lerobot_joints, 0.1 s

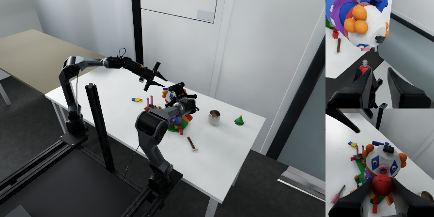R joints -1 73 -46 70 44 -105, 330 -164 261, 61 61 -50, 77 -60 21, 31. L joints -41 91 -81 -29 25 -88, 344 -58 316, 49 -71 -51, 70 -3 72, 26. Camera -458 -636 948, 63 45 -63, 59 -81 1
{"right_j1.pos": -1.0, "right_j2.pos": 73.4, "right_j3.pos": -46.2, "right_j4.pos": 70.5, "right_j5.pos": 44.3, "right_j6.pos": -104.8, "right_grip.pos": 31, "left_j1.pos": -40.9, "left_j2.pos": 91.4, "left_j3.pos": -80.8, "left_j4.pos": -29.2, "left_j5.pos": 25.3, "left_j6.pos": -87.7, "left_grip.pos": 27}

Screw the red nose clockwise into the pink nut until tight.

{"right_j1.pos": 0.1, "right_j2.pos": 75.4, "right_j3.pos": -45.5, "right_j4.pos": 73.3, "right_j5.pos": 42.0, "right_j6.pos": -108.3, "right_grip.pos": 17, "left_j1.pos": -40.9, "left_j2.pos": 91.4, "left_j3.pos": -80.8, "left_j4.pos": -29.2, "left_j5.pos": 25.3, "left_j6.pos": -87.7, "left_grip.pos": 26}
